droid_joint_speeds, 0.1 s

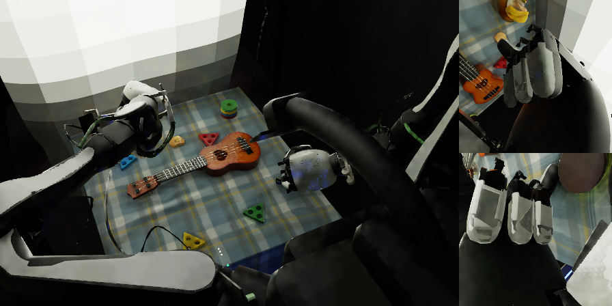R joints -71 -45 47 -29 49 -109, 351 -212 17, 33 -8 -94, -20 -98 1, 53, tips 40 114 72, 44 40 85, 26 79 3, 39 82 -12, 57 74 -22. L joints 7 -64 54 62 37 17, 490 120 135, 0 0 -100, 92 -38 0, 55, tips 21 -112 82, 23 -36 89, 19 -76 14, 35 -75 4, 52 -75 -7. Camera -245 248 857, 62 -29 -73, -42 -91 0

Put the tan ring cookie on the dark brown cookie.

[0.33, 0.53, -0.30, -0.47, -0.19, 0.63, 0.35, 0.000, 0.000, 0.000, 0.000, 0.000, 0.000, 0.000, 0.000, 0.000, 0.000, 0.000, 0.000, 0.000, 0.000, 0.000, 0.00, 0.00, 0.00, 0.00, 0.00, 0.00, 0.45, 0.000, 0.000, 0.000, 0.000, 0.000, 0.000, 0.000, 0.000, 0.000, 0.000, 0.000, 0.000, 0.000, 0.000, 0.000]
